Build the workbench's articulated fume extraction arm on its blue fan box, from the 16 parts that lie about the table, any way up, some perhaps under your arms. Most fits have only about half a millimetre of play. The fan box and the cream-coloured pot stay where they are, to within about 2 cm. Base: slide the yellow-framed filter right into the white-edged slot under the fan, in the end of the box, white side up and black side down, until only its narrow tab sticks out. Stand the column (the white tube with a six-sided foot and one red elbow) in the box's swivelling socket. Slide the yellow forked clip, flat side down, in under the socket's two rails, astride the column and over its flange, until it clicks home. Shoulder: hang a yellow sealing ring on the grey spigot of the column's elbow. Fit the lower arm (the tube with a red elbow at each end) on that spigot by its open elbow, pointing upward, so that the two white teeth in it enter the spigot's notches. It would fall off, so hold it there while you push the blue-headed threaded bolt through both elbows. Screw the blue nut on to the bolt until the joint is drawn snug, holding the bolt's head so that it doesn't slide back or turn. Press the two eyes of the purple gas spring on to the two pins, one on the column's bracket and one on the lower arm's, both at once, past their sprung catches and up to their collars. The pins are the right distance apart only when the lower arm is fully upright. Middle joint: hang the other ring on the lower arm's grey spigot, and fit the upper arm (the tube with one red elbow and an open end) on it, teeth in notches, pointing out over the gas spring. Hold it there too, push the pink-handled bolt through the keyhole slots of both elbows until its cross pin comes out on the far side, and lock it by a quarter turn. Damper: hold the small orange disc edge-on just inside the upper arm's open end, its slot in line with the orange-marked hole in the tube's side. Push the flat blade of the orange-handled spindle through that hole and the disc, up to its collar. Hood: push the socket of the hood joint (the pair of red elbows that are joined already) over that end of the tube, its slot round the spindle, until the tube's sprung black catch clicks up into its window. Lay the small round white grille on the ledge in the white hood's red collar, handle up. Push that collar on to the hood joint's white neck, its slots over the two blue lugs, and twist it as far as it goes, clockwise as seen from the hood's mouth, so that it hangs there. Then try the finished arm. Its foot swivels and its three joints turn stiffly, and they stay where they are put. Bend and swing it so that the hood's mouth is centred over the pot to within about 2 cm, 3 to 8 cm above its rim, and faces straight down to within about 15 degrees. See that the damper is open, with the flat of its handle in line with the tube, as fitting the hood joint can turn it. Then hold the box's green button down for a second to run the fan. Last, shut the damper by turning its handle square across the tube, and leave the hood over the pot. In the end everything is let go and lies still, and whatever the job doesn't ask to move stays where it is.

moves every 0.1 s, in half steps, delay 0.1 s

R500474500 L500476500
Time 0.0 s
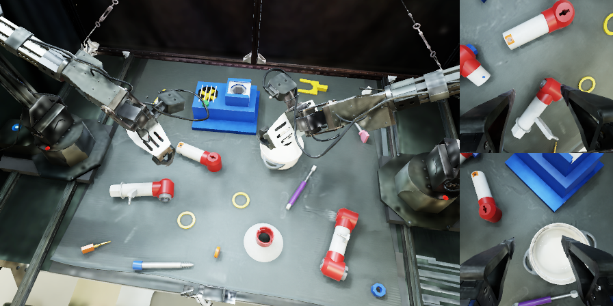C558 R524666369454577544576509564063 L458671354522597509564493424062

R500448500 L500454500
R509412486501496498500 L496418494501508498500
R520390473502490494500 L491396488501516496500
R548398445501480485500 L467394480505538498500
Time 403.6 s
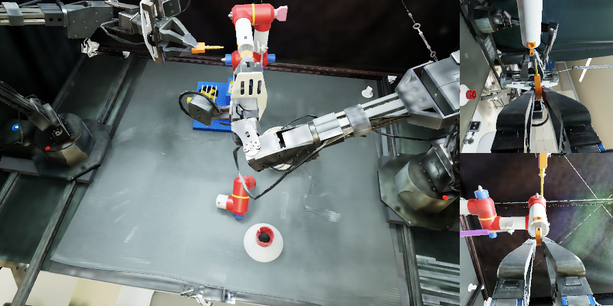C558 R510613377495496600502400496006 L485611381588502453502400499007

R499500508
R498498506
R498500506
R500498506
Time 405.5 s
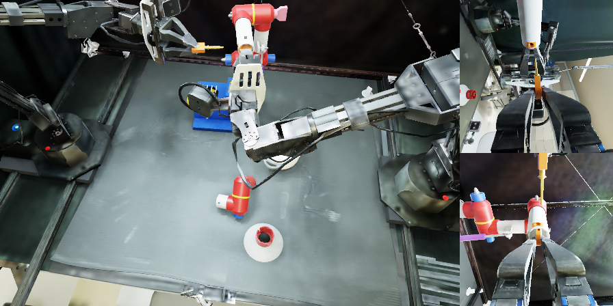C558 R510612382495496600502400496006 L485611381588502453502400499007

R499500508
R499500508
R501500504
hold
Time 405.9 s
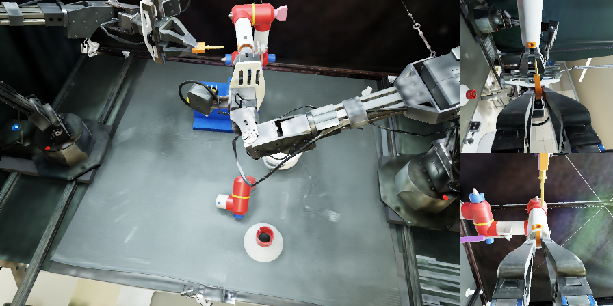C558 R509612383495496600502400496006 L485611381588502453502400499007

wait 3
R499502502500502500495
R499500502500504500495
hold
hold
R496504501
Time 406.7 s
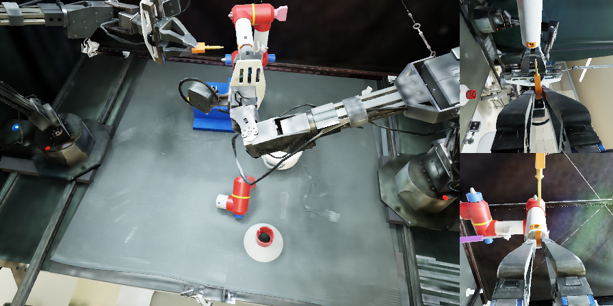C558 R510611383496495600503400495006 L485611381588502453502400499007

R497506501
R500504500
hold
hold
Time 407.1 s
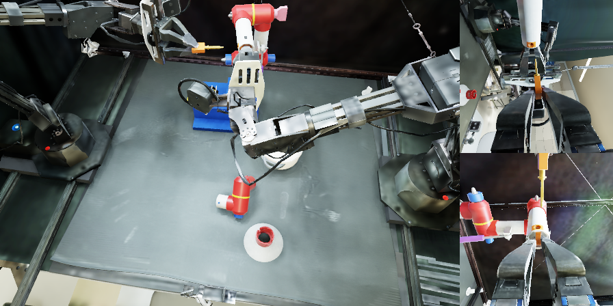C558 R509612384497496600502400496006 L485611381588502453502400499007

hold
R498502499
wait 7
L509502503
L518504504503500499495
L524504504
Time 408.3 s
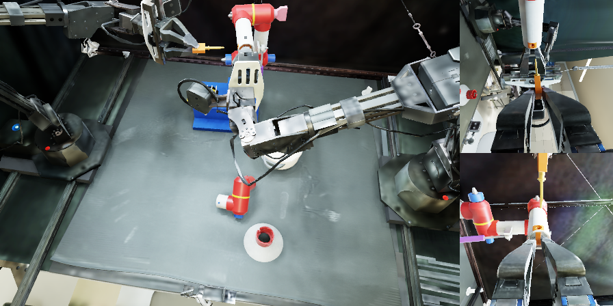C558 R509612384497496600502400496006 L486612382588503453502400499007

L525500501506500496495
L525500501506500496495
L527502501
L519498501
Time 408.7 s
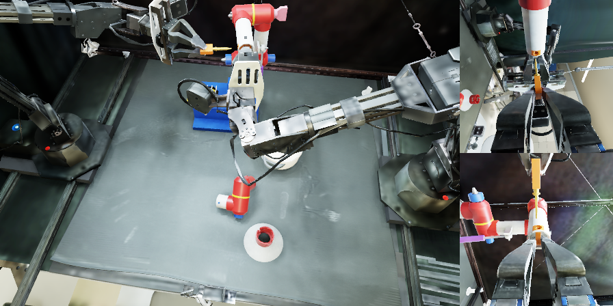C558 R509612384497496600502400496006 L490613382589503454501400496007

L509496499
L504494499
L502494501
L503492499
L503492499
L501496498
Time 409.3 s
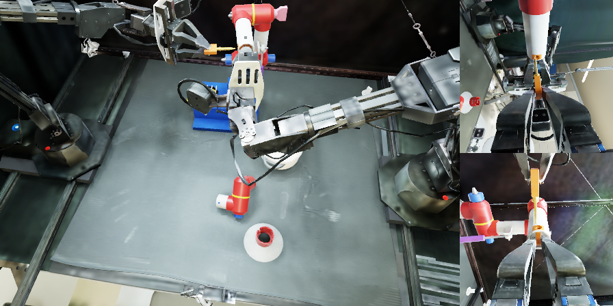C558 R509612384497496600502400496006 L491613383589503454501400496007

hold
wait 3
L502498501
L504500499
L506498500502502501495
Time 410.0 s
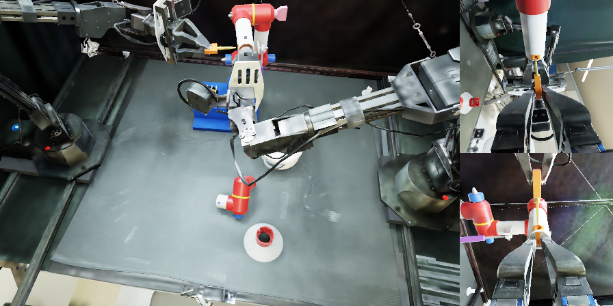C558 R509612384497496600502400496006 L492613382588502453500400495007

L506498500
L506500500
L505500498
L505500498
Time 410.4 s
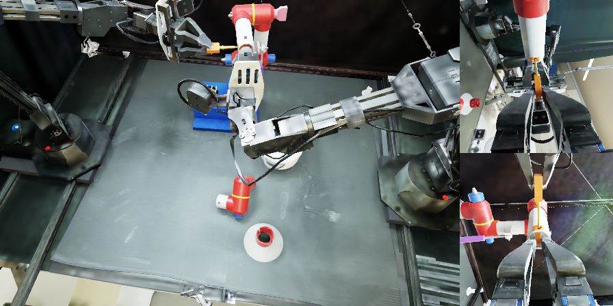C558 R509612384497496600502400496006 L493612382588503453500400495007

L507500498502502501495
L504502499
hold
hold
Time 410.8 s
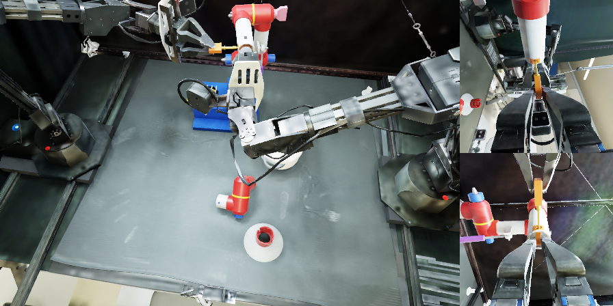C558 R509612384497496600502400496006 L494612382588503452500400494007

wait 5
L502500501
L504500501498500499495
L506500500
L506498500
L506500500499500497495
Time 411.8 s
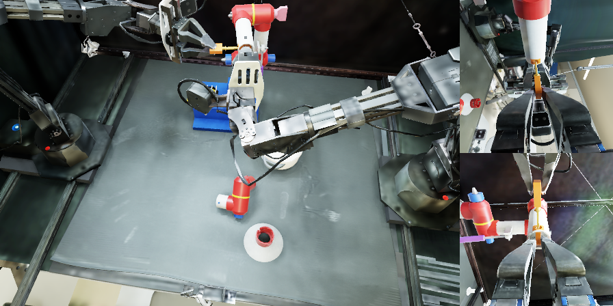C558 R509612384497496600502400496006 L494613382588503452500400494007

L508500503
L506500502
hold
hold
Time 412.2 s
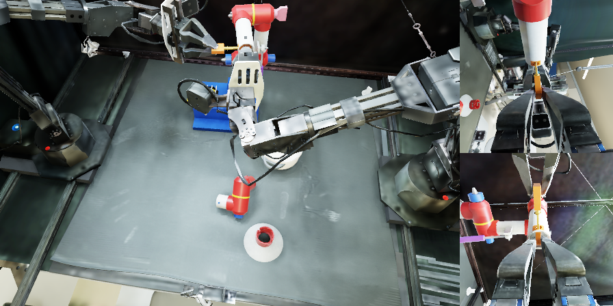C558 R509612384497496600502400496006 L495613382588502452499400494007

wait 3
L506498500
L513498498
L519498501
L517498500
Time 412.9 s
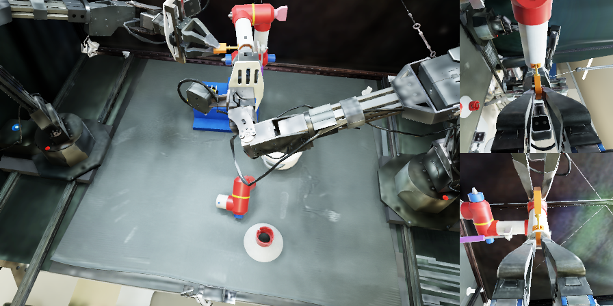C558 R509612384497496600502400496006 L497613382588502452499400494007

L515500499
L511500498
L511500500
L509498499
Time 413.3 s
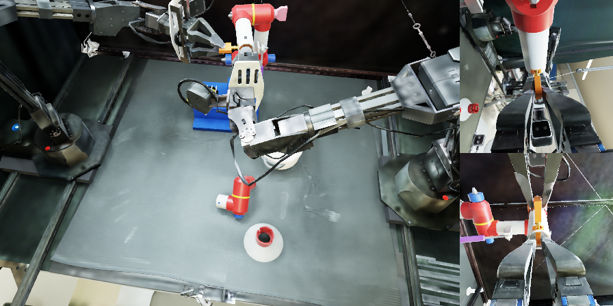C558 R509612384497496600502400496006 L499613382588502452499400495007

L506498500
L505500498
L506498500
L504498499
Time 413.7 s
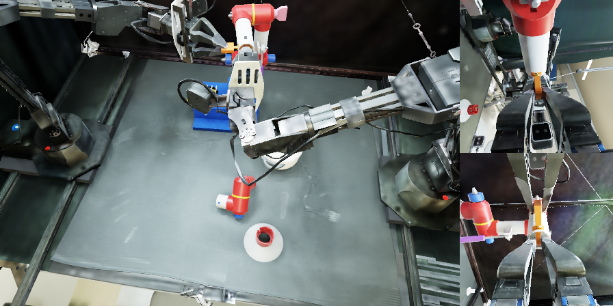C558 R509612384497496600502400496006 L500613382588502452499400495007

hold
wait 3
L501498498506500500495
L501498498513500498495
L501498498511500500495
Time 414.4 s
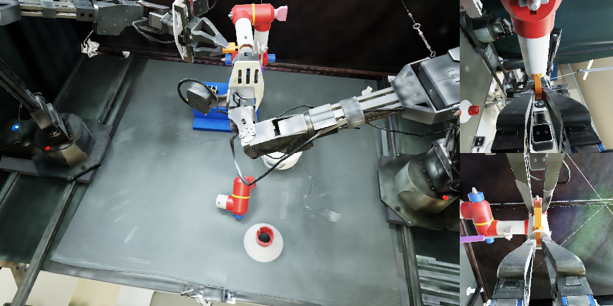C558 R510612384497496600502400496006 L501613383588503452499400493007

L499498496
L499500497496500499495
L501498498488500498495
L501500498481500499495
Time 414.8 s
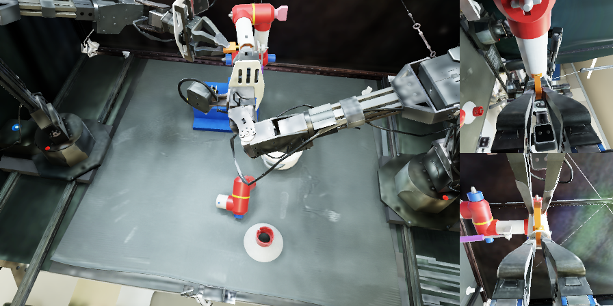C558 R510612384498495600502400495006 L501613383588503452499400491007

L500500500478500501495
L500500500483500500495
L501500498489500500495
L501500498500500500495
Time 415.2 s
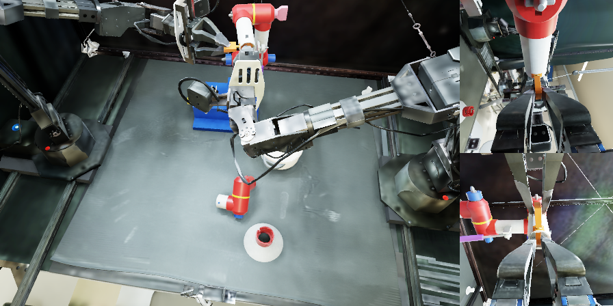C558 R510612384498495600502400495006 L501612383588499452498400499007

L501502496508500501495
R499502497 L501502498508500501495
hold
hold
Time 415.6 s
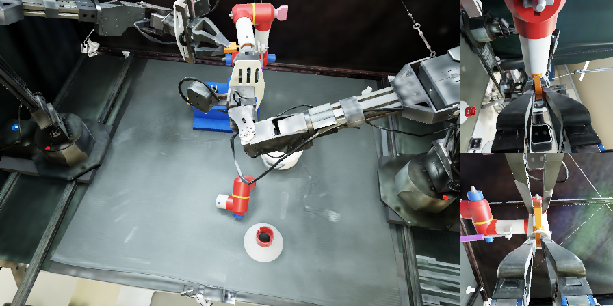C558 R510612384498495600502400496006 L502613383588500452498400496007

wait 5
L499498496
hold
hold
hold
L499500496
hold
L501498498508498503495
L501496496516496504495
L501498496512498502495
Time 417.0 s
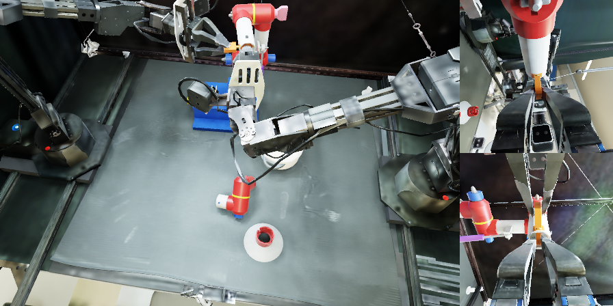C558 R510612384498496600502400496006 L501613383588502452499400493007

L501498496
L503498497494500500495
L503498499487500500495
L504500499481500499495
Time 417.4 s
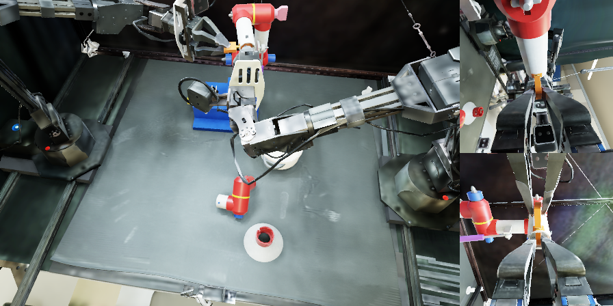C558 R510612384498496600502400496006 L502612383588504453499400491007

L504500501477500500495
R496504499 L502500501482500502495
R496502499 L503500499489498502495
R496504499 L503502499501498503495
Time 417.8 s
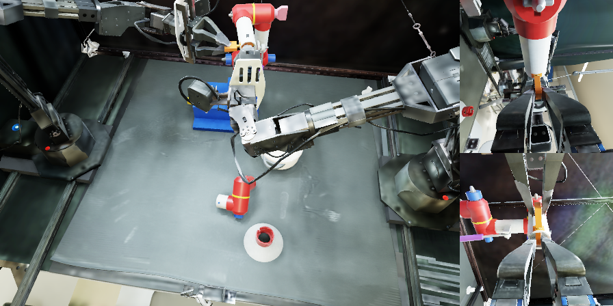C558 R510612384498496600503400496006 L502612383588500452499400499007

R496502499 L503502497508498501495
R496502499 L503502497508498501495
R494502498 L503502497
R496502499 L503500497
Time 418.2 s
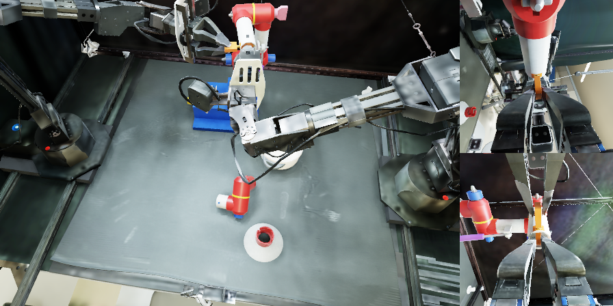C558 R510612384498496600503400496006 L502612383588501453499400496007

R494502498 L503498497
R496500499 L503500497
R496500499
R494502498
R496500499 L503500497
R496502499
R494502498
R494502498
R496500499
R496500499
R496502499 L503498497508498503495
R496502499 L501498496514496503495
R496502499 L503498497510496502495
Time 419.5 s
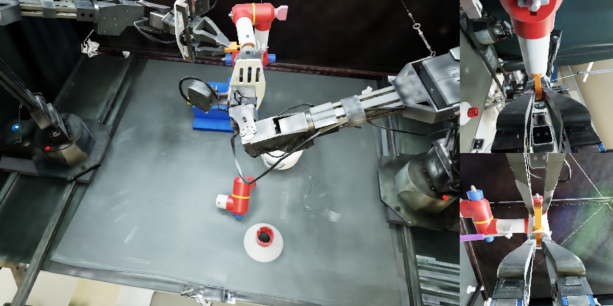C558 R510612384498496600502400496006 L502612383589503454500400493007

R496500499 L503500497
R496502499 L503500497494500500495
R496500499 L504500499487500500495
R496500499 L504500499481500499495
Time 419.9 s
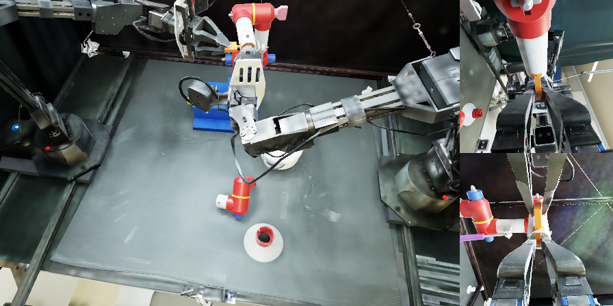C558 R510612384498496600503400496006 L502612383589504454500400491007

R494502498 L504498501477498500495
R494504498 L504498501483498500495
R494504498 L504498501489498500495
R492504497 L504500499499498502495
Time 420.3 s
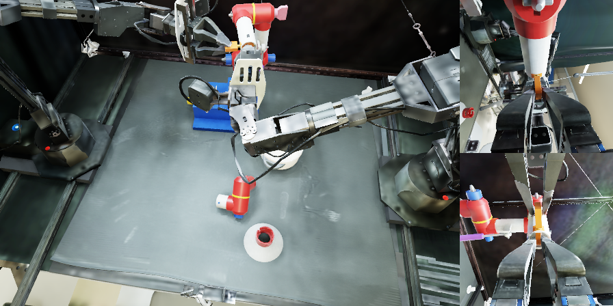C558 R511612384498496600503400496006 L502612383589500454499400498007

R494504498 L505502498508498503495
R494504498 L504504499506498502495
R494502498 L505500498
R494502498 L504500499
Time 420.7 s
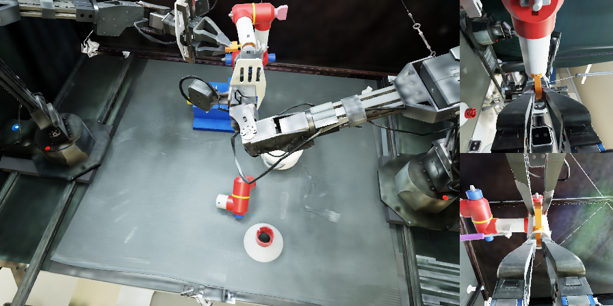C558 R511612384498496600503400496006 L502612383589502454500400496007

R494502498 L504502499
R492504497 L504500499
R494502498 L504500499
R494502498 L504500499
R494502498 L504500499
R494502498 L504500499
R492502497 L505500498
R494502498 L504500499
R494502498 L504500499
R494502498 L504500499
R494502498 L503500497
R494502498 L503498497506498500495
R494502498 L501496496514496503495
R492502497 L503500497512498502495
R494500498 L503500497
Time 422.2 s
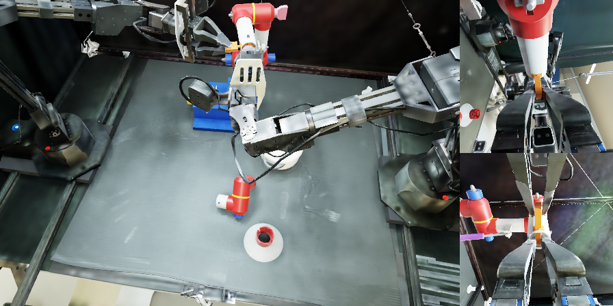C558 R511612384498496600503400496006 L502612383590505456501400490007

R494502498 L503500499494500500495
R492502497 L504500499487500500495
R494502498 L506500502481498499495
R492502497 L504500501477498498495
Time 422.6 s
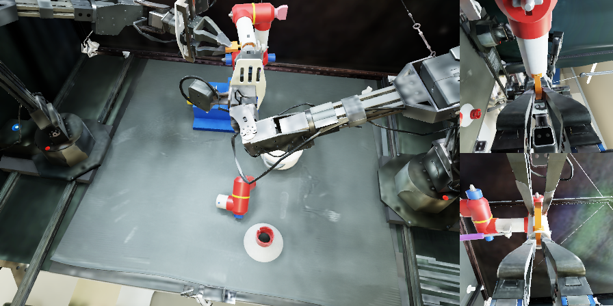C558 R511612384499496600503400496006 L502612383589504455501400493007

R492502497 L504498501481498499495
R492504497 L506498502489498500495
R492504497 L506500500499498502495
R492504497 L506500500508498503495
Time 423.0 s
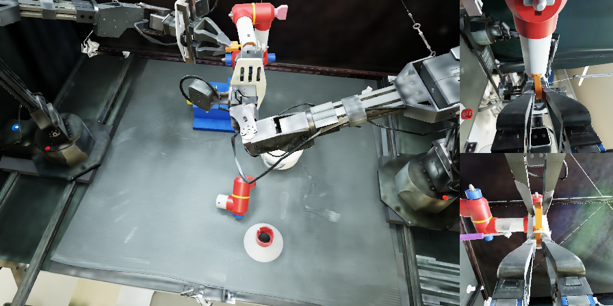C558 R511612384499496600503400496006 L502612383589500455500400499007

R492502497 L504500499508498503495
R492502497 L504500499
R491502497 L504500499
R492502497 L504500499
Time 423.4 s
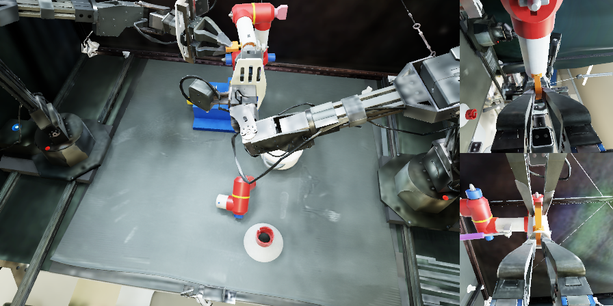C558 R511612384499496600503400496006 L503612383590502456500400495007

R491502497 L506498500
R492502497 L504500499
R491502497 L506500500
R492502497 L506500500
R491502497 L504500499
R491502497 L506500500
R492502497 L504500499
R491502497 L504500499
R491502497 L505500498
R492504497503496499514 L504500499
R492500497503496499505 L504500499
R492502497 L504498499
R494504498
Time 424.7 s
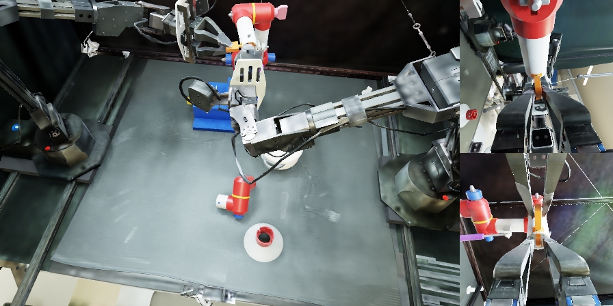C558 R510612384498496600503400496010 L503612383590503456501400495007

R496504499
R496504499
R496504499 L504498499
R496504499 L504498499
L504498501
R496504499
R496504499
R496504499
R496504499
R496504499
L504500501
hold
hold
R496504499
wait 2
R496504499
L503498499504498501495
R496504499 L501498498512496502495
L503498499510496502495
